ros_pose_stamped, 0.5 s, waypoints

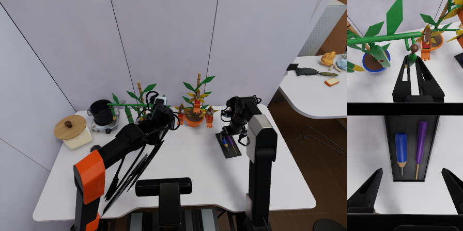R 376 -309 64, 0 0 -100, 20 -98 0, 94. L 380 13 257, 85 -19 -48, -22 -98 1, 12. Camera -88 -18 814, 64 -1 -77, -2 -100 -1
right_pose: {position: {x: 0.3762, y: -0.3094, z: 0.0636}, orientation: {x: 0.995, y: 0.099, z: 0.001, w: 0.001}}
right_gripper: {position: 0.0936}
left_pose: {position: {x: 0.3797, y: 0.0125, z: 0.2567}, orientation: {x: 0.856, y: -0.092, z: 0.505, w: 0.058}}
left_gripper: {position: 0.0116}

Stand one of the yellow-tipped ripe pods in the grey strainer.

right_pose: {position: {x: 0.3765, y: -0.3086, z: 0.0555}, orientation: {x: 0.995, y: 0.098, z: 0.002, w: 0.000}}
left_pose: {position: {x: 0.3659, y: 0.0167, z: 0.2554}, orientation: {x: 0.856, y: -0.088, z: 0.506, w: 0.057}}
left_gripper: {position: 0.0033}
